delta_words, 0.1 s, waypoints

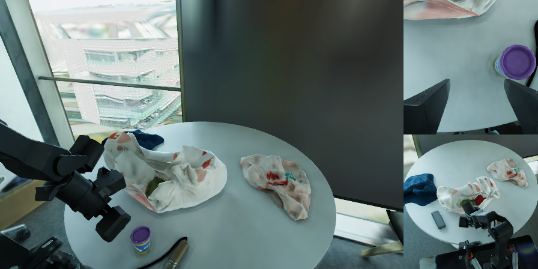R -225 424 357, 26 92 29, 77 -1 -64, 60. Camera 513, 0 45 89, 100 0 0

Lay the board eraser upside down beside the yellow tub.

R left 69 down 4 away 53 tipaway 6 ccw 13 tipright 4 close 1
